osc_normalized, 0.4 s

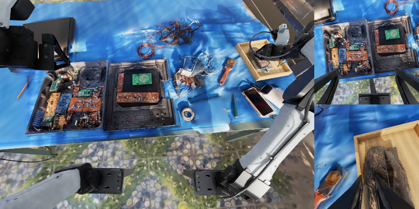R 556 -489 59, 67 15 -73, 6 -99 -15, 24. L 272 269 311, 47 -1 -88, -3 -100 -1, 98. Camera 56 0 541, 42 1 -91, 1 -100 -1

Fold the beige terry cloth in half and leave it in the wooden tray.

[-0.006, 0.002, 0.036, -0.011, -0.008, 0.000, 0.51, 0.000, 0.000, 0.000, 0.000, 0.000, 0.000, -1.00]
